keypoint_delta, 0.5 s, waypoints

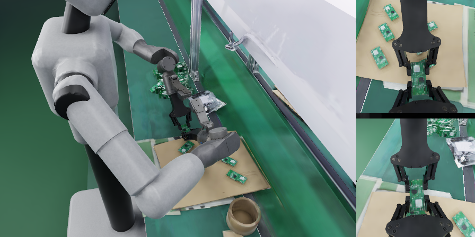R 40 792 794, -36 58 73, 90 0 44, 31. L 24 789 826, 29 76 -58, -90 0 -44, 31. Camera 869, 0 67 74, 100 0 0

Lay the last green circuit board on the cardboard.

R500500500508499504492499496 L499500502485499493516499508
